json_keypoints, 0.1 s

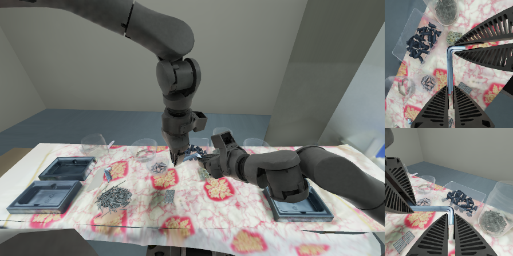R 208 -14 127, 71 41 -57, 51 -86 1, 12. L 181 83 140, 19 10 -98, -85 -49 -21, 11. Base. Camera -233 26 557, 84 -1 -54, -1 -100 0
{"right": {"points": [123.4, -63.5, 195.8, 200.1, 0.1, 127.2, 216.5, -27.6, 127.4]}, "left": {"points": [158.6, 70.9, 257.1, 167.7, 75.2, 136.5, 194.2, 90.6, 143.1]}, "base": [0.0, 0.0, 0.000]}

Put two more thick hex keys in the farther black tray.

{"right": {"points": [123.2, -63.3, 195.9, 203.0, -4.8, 127.3, 213.2, -22.0, 127.4]}, "left": {"points": [158.7, 71.0, 257.1, 161.4, 71.6, 134.9, 200.6, 94.3, 144.7]}, "base": [-0.2, 0.3, 0.000]}
